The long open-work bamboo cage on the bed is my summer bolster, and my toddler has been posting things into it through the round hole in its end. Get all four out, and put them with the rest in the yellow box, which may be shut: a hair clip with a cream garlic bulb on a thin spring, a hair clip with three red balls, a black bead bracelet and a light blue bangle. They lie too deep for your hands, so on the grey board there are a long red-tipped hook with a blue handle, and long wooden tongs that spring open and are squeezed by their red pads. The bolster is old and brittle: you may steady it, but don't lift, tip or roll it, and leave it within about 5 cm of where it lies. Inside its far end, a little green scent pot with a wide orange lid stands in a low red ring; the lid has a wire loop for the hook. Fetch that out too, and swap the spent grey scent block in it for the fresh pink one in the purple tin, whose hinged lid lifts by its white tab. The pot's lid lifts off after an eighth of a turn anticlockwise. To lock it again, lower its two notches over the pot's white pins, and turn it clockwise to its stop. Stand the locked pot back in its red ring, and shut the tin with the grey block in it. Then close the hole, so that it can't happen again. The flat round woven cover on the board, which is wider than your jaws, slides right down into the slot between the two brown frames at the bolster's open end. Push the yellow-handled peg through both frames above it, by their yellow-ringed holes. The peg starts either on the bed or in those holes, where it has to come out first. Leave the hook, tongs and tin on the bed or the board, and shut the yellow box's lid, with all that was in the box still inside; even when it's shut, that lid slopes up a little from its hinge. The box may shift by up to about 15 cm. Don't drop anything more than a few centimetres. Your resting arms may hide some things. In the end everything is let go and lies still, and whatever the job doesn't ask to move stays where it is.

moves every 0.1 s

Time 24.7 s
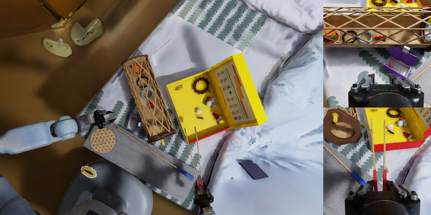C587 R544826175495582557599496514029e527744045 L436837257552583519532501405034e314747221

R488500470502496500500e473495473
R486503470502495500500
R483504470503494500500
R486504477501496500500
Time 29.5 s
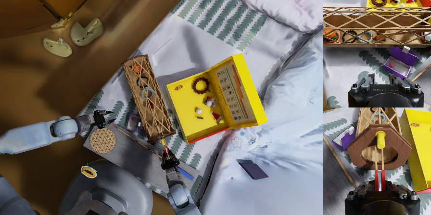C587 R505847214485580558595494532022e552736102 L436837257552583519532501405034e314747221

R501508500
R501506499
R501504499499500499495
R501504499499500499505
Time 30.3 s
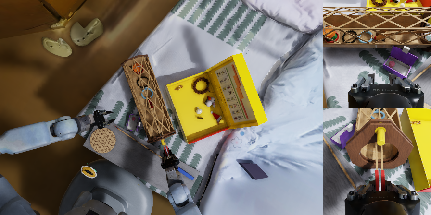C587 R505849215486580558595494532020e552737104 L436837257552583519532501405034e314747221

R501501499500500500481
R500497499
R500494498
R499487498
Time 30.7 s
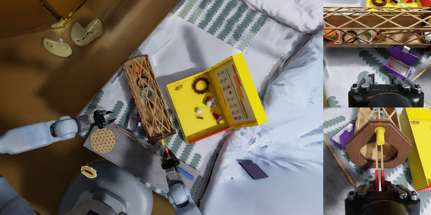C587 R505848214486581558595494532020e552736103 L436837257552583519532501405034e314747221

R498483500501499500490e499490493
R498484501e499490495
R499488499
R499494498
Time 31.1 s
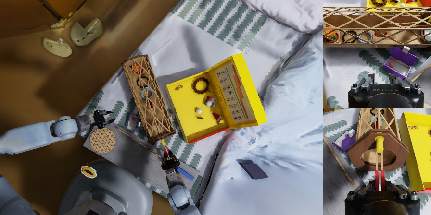C587 R505843214486580558594494532020e552734101 L436837257552583519532501405034e314747221

R499497499
hold
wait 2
R502499492
R504498484
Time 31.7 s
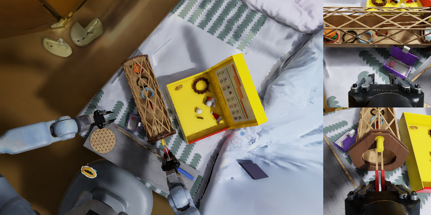C587 R506842212485580558594494532020e551734097 L436837257552583519532501405034e314747221

R508497474
R509495468501500501490
R508495470
R508496470
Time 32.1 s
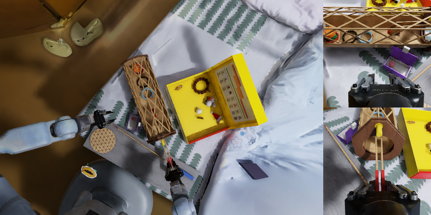C587 R509841202485580559595494532020e549734083 L436837257552583519532501405034e314747221

R509495469
R510497469
R509497469
R510497467
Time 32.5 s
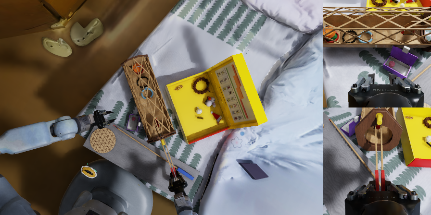C587 R514840187485579559594494533020e540737063 L436837257552583519532501405034e314747221

R511498467
R511498468
R512498467
R512499466
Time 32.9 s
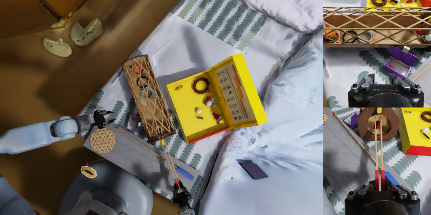C587 R518839174485579559594494533020e528742046 L436837257552583519532501405034e314747221

R512499466
R513499466e465506470
R514499466e466504473
R519495470
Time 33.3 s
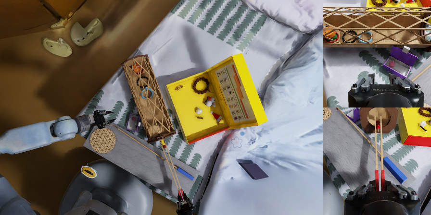C587 R523838160484579559594495533020e515743034 L436837257552583519532501405034e314747221

R524491473499502500490
R519494483
R525486500499503499490
R533477512499504499490
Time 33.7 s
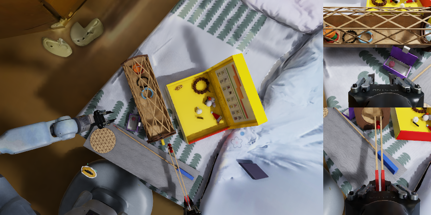C587 R532834156486580558595496529020e511743032 L436837257552583519532501405034e314747221

R535476524499504498490
R525484528499504499490
R516490524
R511495526499502500490
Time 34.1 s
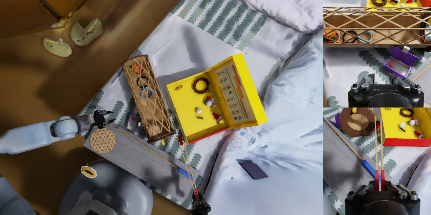C587 R540828166489581558597495525020e520744039 L436837257552583519532501405034e314747221

R507499532497503500490
R505499536497503500490
R504501535498503500490
R504502535498503500490
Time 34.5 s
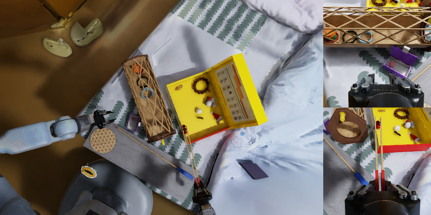C587 R542827178491583556598497521020e531742049 L436837257552583519532501405034e314747221

R502503536497503500490
R503501523
R503503523498501500490
R504506529496503500490
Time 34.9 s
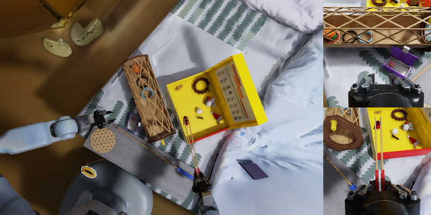C587 R542828192492585553598498517020e541737064 L436837257552583519532501405034e314747221

R502505529496502499490
R501512518495501499490
R500520512493501499490
R499520507494501499490
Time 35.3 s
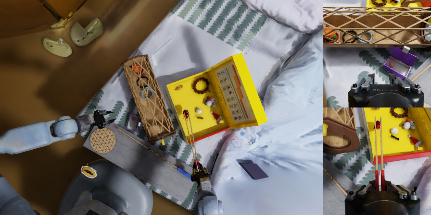C587 R542833199494588547599499516020e547733078 L436837257552583519532501405034e314747221

R500517502496500499490
R501513499
R500509500
R501505500499501500514e501491507
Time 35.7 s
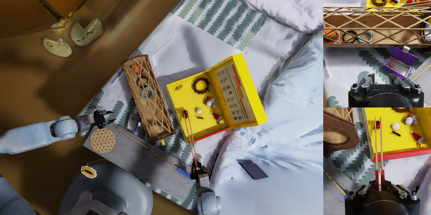C587 R541837199494589544599499516020e548733082 L436837257552583519532501405034e314747221

R501502500499500500507e501491506
R503499501500500499505
hold
hold
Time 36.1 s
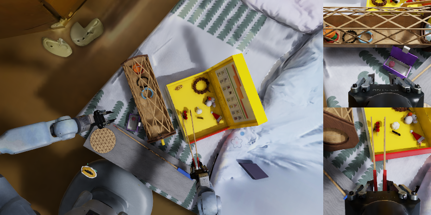C587 R542837200494590544599499515029e549731083 L436837257552583519532501405034e314747221

hold
R501496499501500500500
R501491498503500500500
R502484497505500501500
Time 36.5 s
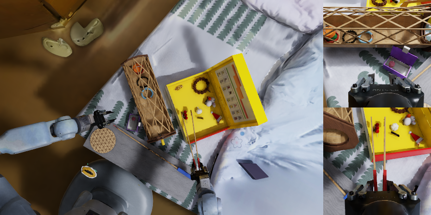C587 R542835199494589546599499515029e548731080 L436837257552583519532501405034e314747221

R502479497506500501500e493499479
R503480499505500500500e494498483
R502485499504499500500
R501492499
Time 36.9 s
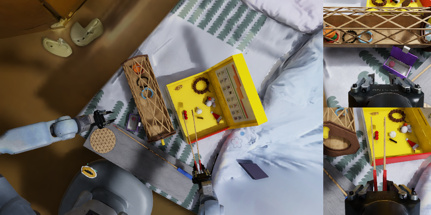C587 R543829198493585552599498515029e546732074 L436837257552583519532501405034e314747221

R500498500
hold
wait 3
R500499491
R499499482501499500500
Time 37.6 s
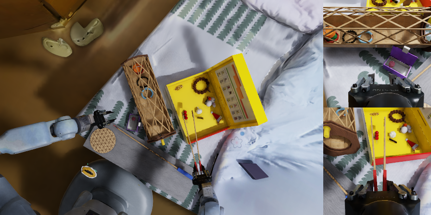C587 R543829196493585552599498516029e544734070 L436837257552583519532501405034e314747221

R499499471502498500500
R498498466502497500500
R497497464502497500500
R497495465503497500500
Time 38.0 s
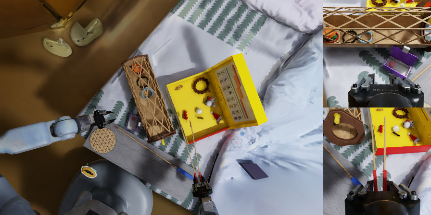C587 R543828182492584554598497520029e535743054 L436837257552583519532501405034e314747221

R498496465503497500500
R498497465503497500500
R498498478
R495500478501499500500
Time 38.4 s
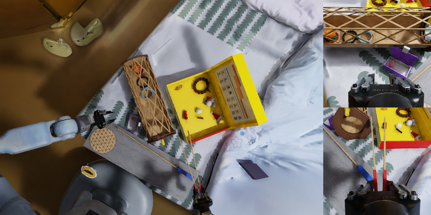C587 R542827170490582556597496524029e523749042 L436837257552583519532501405034e314747221

R492501471502497499500e473498476
R492504471e474494478
R485509477500497500494
R475513481500496500494
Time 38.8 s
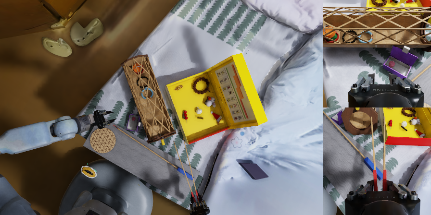C587 R537829161488581558596494528027e515749035 L436837257552583519532501405034e314747221

R478511486499497500494
R476512495499498500492
R472515501500498499493
R471516499500497499494e501490499
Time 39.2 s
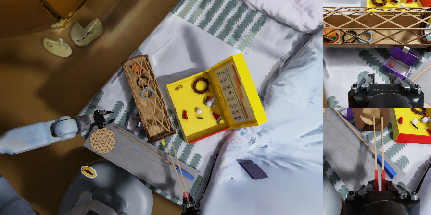C587 R529834159488581557595493530023e511748032 L436837257552583519532501405034e314747221

R478510512501498497500e511491506
R482507525502499494500
R481505530503498494500
R482504531503498494507
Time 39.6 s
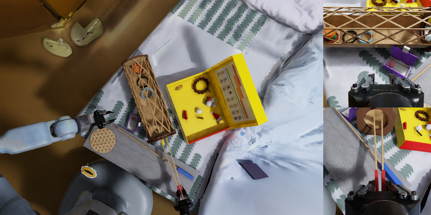C587 R521838169494580560594484531022e519746038 L436837257552583519532501405034e314747221

R486504533503499494500
R486503535503499494500
R491503522502499496500e529488530
R490503522501499497500
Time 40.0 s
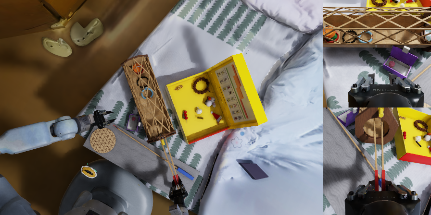C587 R517839181499578563592476531022e533742052 L436837257552583519532501405034e314747221

R490505528501500497500
R489505534502498495500
R494504522502499496500
R494505521501499497500
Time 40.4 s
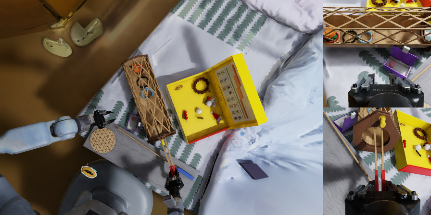C587 R514840192502576565591471531022e545735072 L436837257552583519532501405034e314747221

R492507527501500497500
R491505535502499495500
R494505523501499497500
R494504524502499497500
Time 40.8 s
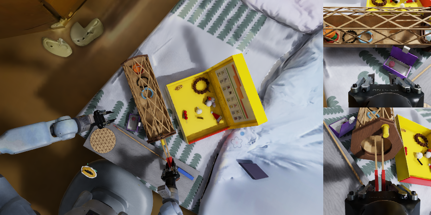C587 R510841202505574567589467531022e550731091 L436837257552583519532501405034e314747221

R494505530503500496500
R490504536503499495500
R494504523501499497500e500501537
R495504522501500498500
